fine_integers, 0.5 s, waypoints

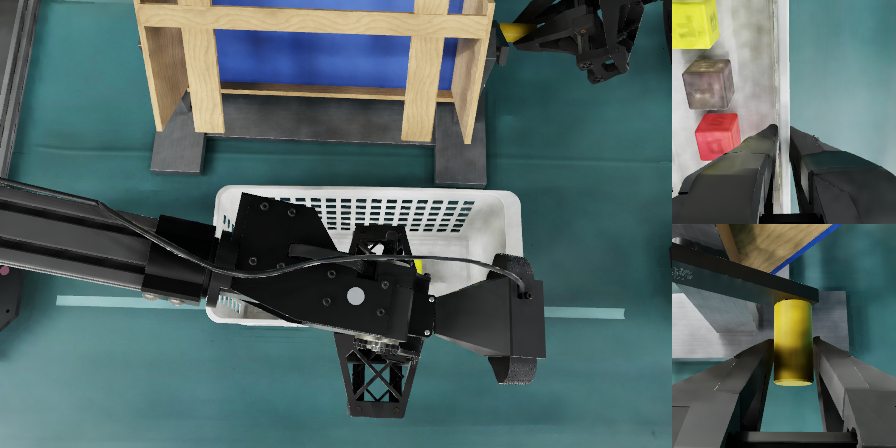R 266 -191 111, 0 76 -65, 100 -4 -4, 19. L -57 -27 116, 5 -3 -100, -100 2 -5, 3. Camera -130 2 690, 29 2 -96, 2 -100 -1
26559,-19112,11082,-17498,-16530,-7648,1904,-5736,-2705,11586,-21906,22361,-905,334

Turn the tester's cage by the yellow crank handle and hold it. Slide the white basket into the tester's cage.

27052,-19072,17569,-17396,-16692,-8018,0,-4283,-1018,15533,-21805,22225,-212,0
